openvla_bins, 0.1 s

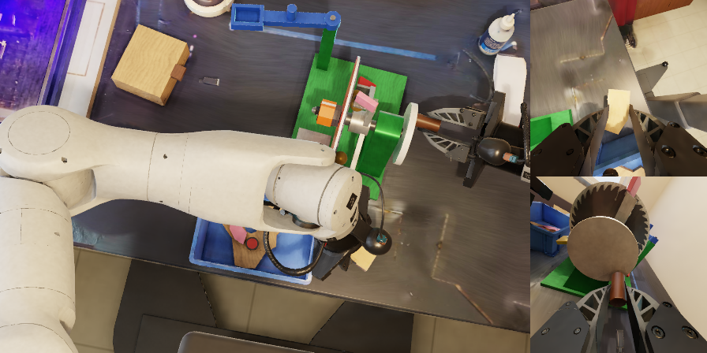R 247 -86 1008, -84 -34 42, 23 -93 -29, 21. L 141 116 1000, 32 40 86, -48 85 -22, 33. Camera 1068, 0 -23 -97

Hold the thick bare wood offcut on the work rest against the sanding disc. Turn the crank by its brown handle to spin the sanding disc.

128 128 128 128 128 128 0 123 123 119 127 130 129 0
